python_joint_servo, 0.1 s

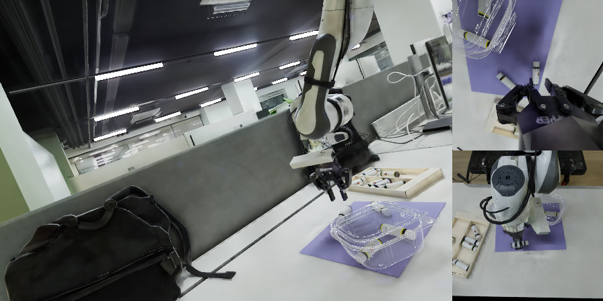R joints -15 36 8 -114 -8 149 78, 602 -65 71, -1 0 -100, 98 18 0, 38. Camera 70 576 393, 86 -51 -6, -49 -79 -37
arm.servo_j([-0.254, 0.627, 0.148, -1.981, -0.142, 2.594, 1.364])
arm.gripper.move(0.038)

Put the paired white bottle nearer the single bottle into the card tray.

arm.servo_j([-0.240, 0.696, 0.134, -1.970, -0.171, 2.659, 1.372])
